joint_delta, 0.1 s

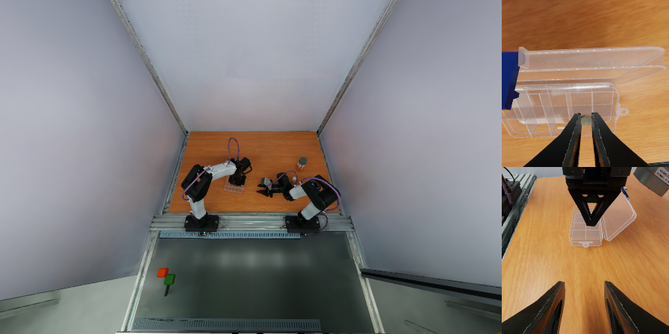R joints 32 92 16 41 -43 -25, 202 -44 60, 15 90 -42, 98 -17 -2, 36. L joints -41 105 68 -54 1 -29, 238 94 46, -2 0 -100, -21 -98 0, 10. Camera -162 6 967, 50 0 -86, 0 -100 0

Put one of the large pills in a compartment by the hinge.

R500500500500500500501 L482508519489494460496
